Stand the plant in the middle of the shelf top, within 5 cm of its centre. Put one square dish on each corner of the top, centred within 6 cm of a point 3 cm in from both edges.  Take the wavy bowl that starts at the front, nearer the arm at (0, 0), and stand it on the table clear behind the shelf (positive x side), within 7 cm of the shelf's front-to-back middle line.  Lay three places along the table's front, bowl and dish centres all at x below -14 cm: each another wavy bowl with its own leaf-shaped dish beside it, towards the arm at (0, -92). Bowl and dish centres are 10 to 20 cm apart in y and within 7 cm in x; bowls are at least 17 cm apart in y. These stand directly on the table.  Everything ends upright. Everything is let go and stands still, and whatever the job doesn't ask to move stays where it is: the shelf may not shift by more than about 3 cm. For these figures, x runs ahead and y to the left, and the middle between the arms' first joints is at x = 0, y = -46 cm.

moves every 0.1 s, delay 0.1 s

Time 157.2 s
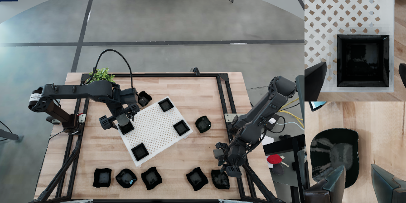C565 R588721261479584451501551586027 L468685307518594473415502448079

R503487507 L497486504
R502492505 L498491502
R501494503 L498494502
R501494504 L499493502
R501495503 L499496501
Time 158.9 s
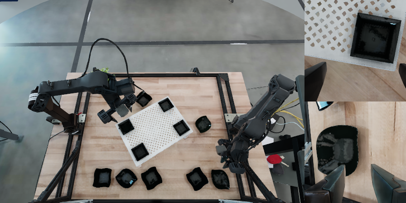C565 R589716264479584450500551586027 L467681317522596481430502428079

L496505535503470502500
L494504538504467501500
L491504541504465500500
L489504544504463500500
L486503544503461499500
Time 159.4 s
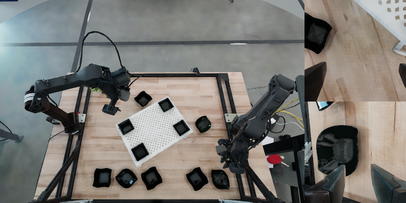C565 R589716264479584450500551586027 L464683335525597500474507404079

L483502544503460498500
L480501545504459496500
L478500544505458495500
L475500542505458495500
L473500540505459494500
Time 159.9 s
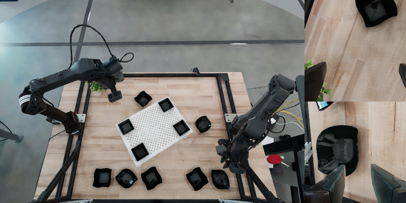C565 R589716264479584450500551586027 L454684358521595525544514411079

L471500538505460493500
L470499534506462492500
L470498531506464492500
L471497527506467492500
L471498524506469492500
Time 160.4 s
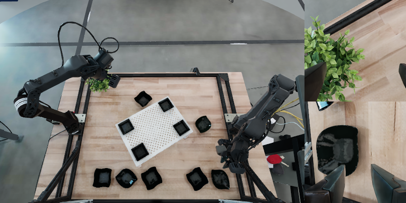C565 R589716264479584450500551586027 L437683376507588546593511464079

L473498520506472493500
L475498517505475493500
L478498514505479494500
L482498510504484495500
L488499507503488497500
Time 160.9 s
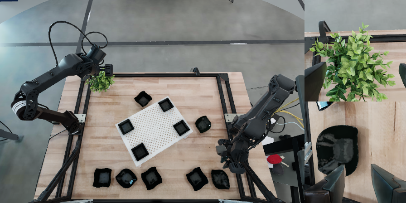C565 R589716264479584450500551586027 L425682384495583555600503504079

L493499504502493498500
L497500501
hold
hold
hold
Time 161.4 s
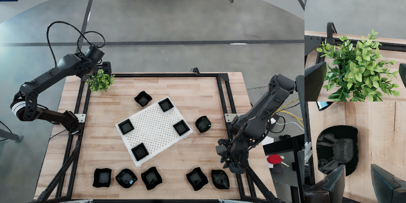C565 R589716264479584450500551586027 L423682385493582556599501511079

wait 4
R499501505503500502500
R497507518512497505500
R493512535523494510500
R492514551533490514500
R493510562540486514500
R494503568544482512500
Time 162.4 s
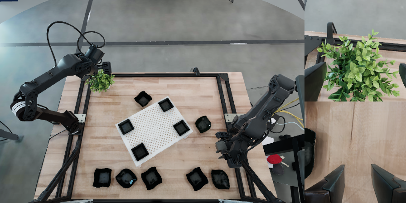C565 R586721283468594485482510598027 L423682385493582556599501511079

R495495567544481509500
R497488559540482506500
R498487545533485503500
R498490527520490501500
R499495511508496500500
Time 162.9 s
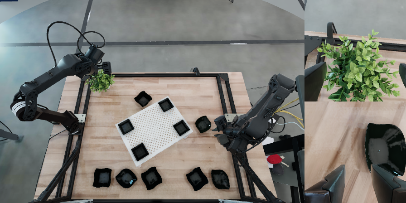C565 R585717307457585530457452576027 L423682385493582556599501511079

R500498502
hold
hold
hold
hold
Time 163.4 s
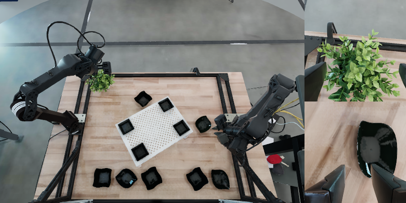C565 R585716308457585530457451576027 L423682385493582556599501511079

R497503502 L500506500
R495507504500499501500 L501512500
R495510505 L501515500
R495510504 L501514500
R495509503500499500500 L501514500
R497506502 L501509500
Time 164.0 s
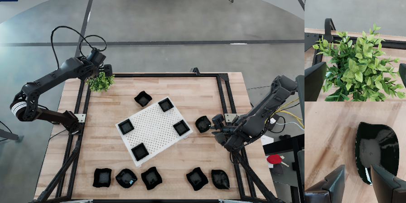C565 R582720310456585530457451575027 L424688385493582556599501510079

R497506502 L500510499
R496508504 L500512500
R495510505 L501515500
R495510504501499500500 L502514500
R495510504 L501515499
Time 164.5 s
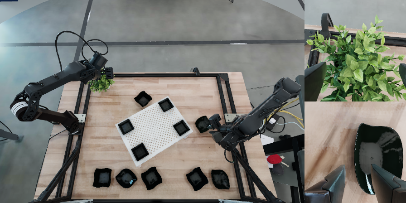C565 R580724311455584529456451575027 L424694385493582556599501510079

R498507502 L501510500
R499504502 L500506500
R499504501 L500504500
R499503501500500500472 L500504500500499500460
R500502500500499500472 L500501500500499500460
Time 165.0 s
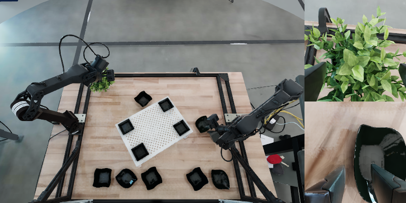C565 R579726312455584530456450574015 L424698385493582556599501511067

R500501500500500500484 L499501500499500500460
L500500500500500500460
L500500500500500500460
L500501500500500500460
R501494500 L500494500
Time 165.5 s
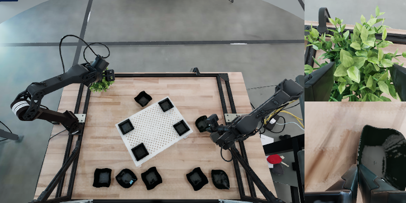C565 R579727312455584530456450574002 L424698385493582556599501511059

R501488501 L500488499
R500484500 L500483500
R501485501 L500484500
R500485500 L500485500
R500485500 L500485500
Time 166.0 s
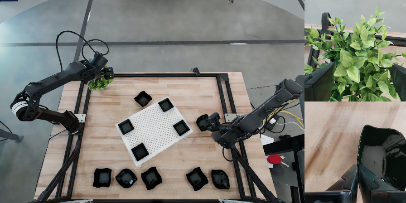C565 R579720312455584530456450574002 L424691385493582556599501511059

R500485500 L499485500
R501485500 L500484499
R501490501 L500489500
R500496500 L500496500
hold
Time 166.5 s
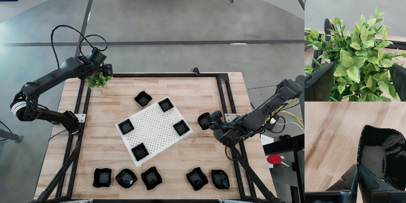C565 R579714312455584530456450574002 L424686385493582556599501511059

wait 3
L513489493499509500490
L540467474498528500490
L557450455498543499490
L546457455498538499490
L520479478499518500490
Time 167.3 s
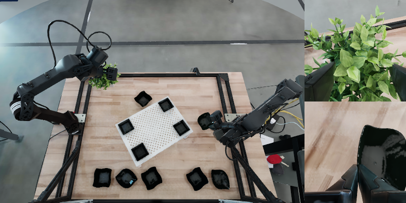C565 R579714312455584530456450574002 L440673374516584552596500472059

L504495495500503500490
hold
hold
hold
hold
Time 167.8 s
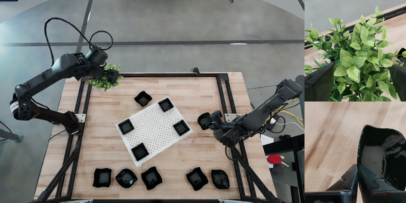C565 R579714312455584530456450574002 L443670370520584550593499464059

L506498498500504500490
L524491490500513500490
L547484478500525499490
L567477464501536498490
L578473447502545498490
L580471431503550497490
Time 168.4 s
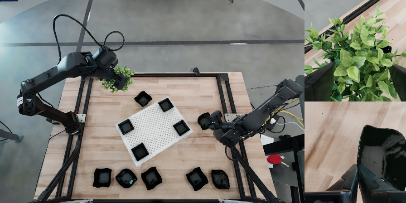C565 R579714312455584530456450574002 L468661357543583536567498425059

L576471417504553496490
L566472409505551494490
L552476407505548493490
L537480414504542493490
L523485431503532494490
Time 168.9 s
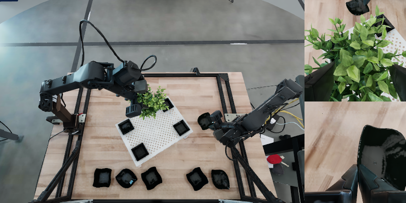C565 R579714312455584530456450574002 L500649313564576493487502401059

L511492457502519496490
L504498484501507498490
L501500498
hold
hold
